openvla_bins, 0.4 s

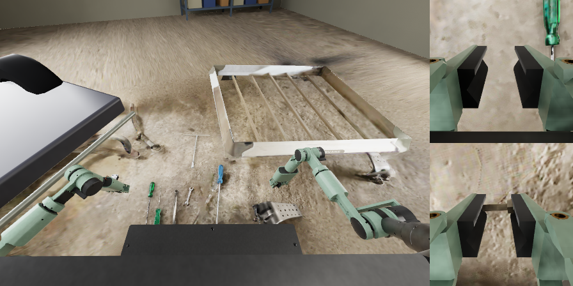R 353 246 1007, -2 59 81, 100 -4 5, 21. L -459 238 872, -1 42 91, 100 0 1, 22. Base. Camera 957, 1 -67 -74

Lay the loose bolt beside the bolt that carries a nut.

50 134 120 132 111 113 37 128 128 128 128 128 128 81 128 128 128
